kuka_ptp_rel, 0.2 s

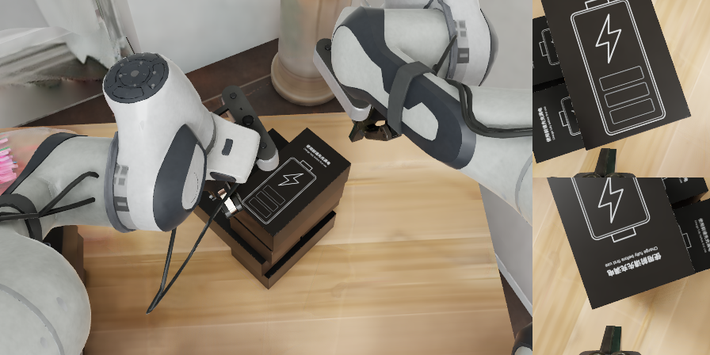R joints 16 6 -4 -111 11 115 -107, 545 -134 291, -7 17 -98, 91 42 1, 0. L joints 0 -15 -25 -138 -21 132 53, 443 63 284, 8 -23 -97, -90 -44 3, 0. Camera 6 18 1166, 47 -1 -88, -2 -100 0

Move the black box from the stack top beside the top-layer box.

R: PTP_REL {A1 0.24, A2 1.70, A3 -0.02, A4 2.23, A5 -0.40, A6 -0.92, A7 -2.71}
R: GRIP(0.0)
L: PTP_REL {A1 0.12, A2 -1.23, A3 -1.22, A4 -0.93, A5 0.12, A6 0.04, A7 -4.28}
L: GRIP(0.4)
